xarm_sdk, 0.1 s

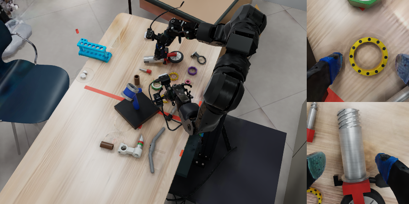R 371 -256 62, 39 10 -92, 26 -97 1, 60. L 245 -64 13, 33 -37 -87, -71 -70 2, 64. Camera -20 739 1240, 21 -52 -83, -93 -38 0
right.set_servo_cartesian([371.0, -256.2, 62.1, 179.5, -23.6, 15.3])
right.set_gripper_position(548)
left.set_servo_cartesian([245.4, -64.0, 13.0, 178.5, -29.6, -44.7])
left.set_gripper_position(585)

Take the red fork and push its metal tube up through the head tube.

right.set_servo_cartesian([370.9, -256.3, 61.9, 179.5, -23.6, 15.2])
right.set_gripper_position(544)
left.set_servo_cartesian([243.0, -60.0, 29.7, 178.6, -29.6, -44.7])
left.set_gripper_position(590)
